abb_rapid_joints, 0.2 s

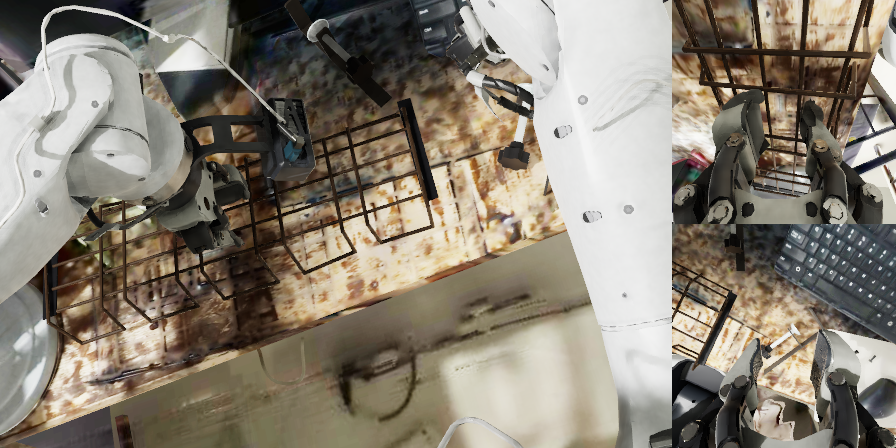R joints -58 -81 91 -92 -73 -26 82, 547 -235 167, 54 23 -81, 45 -89 5, 45. L joints 17 -85 -8 -49 41 -43 -67, 499 54 75, 6 0 -100, -100 1 -6, 30. Camera 80 -238 853, 43 21 -88, -19 -93 -31
T_ROB_R: MoveAbsJ [-58.3,-81.0,91.1,-92.0,-73.1,-25.9,81.8], vmax, fine, tool0;
T_ROB_R: g_MoveTo 45.2;
T_ROB_L: MoveAbsJ [17.1,-85.4,-8.2,-49.0,41.2,-43.4,-67.3], vmax, fine, tool0;
T_ROB_L: g_MoveTo 29.6;

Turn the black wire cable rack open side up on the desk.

T_ROB_R: g_MoveTo 46.4;
T_ROB_L: MoveAbsJ [16.7,-85.5,-8.3,-49.0,41.3,-43.5,-67.2], vmax, fine, tool0;
T_ROB_L: g_MoveTo 0.0;
